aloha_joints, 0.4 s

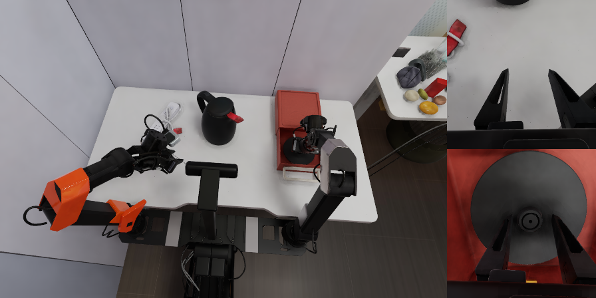R joints -2 101 -60 27 0 2, 333 -340 40, 35 -2 -94, -7 -100 0, 45. L joints -42 71 -54 30 3 1, 208 159 148, 49 -41 -77, -64 -77 0, 47. Camera -181 -24 961, 47 2 -88, 7 -100 2
[-0.730, 1.248, -0.940, 0.515, 0.054, 0.010, 0.50, -0.028, 1.757, -1.049, 0.465, 0.007, 0.041, 0.47]

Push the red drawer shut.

[-0.730, 1.248, -0.940, 0.515, 0.054, 0.010, 0.53, -0.034, 1.652, -1.229, 0.767, 0.009, 0.032, 0.48]
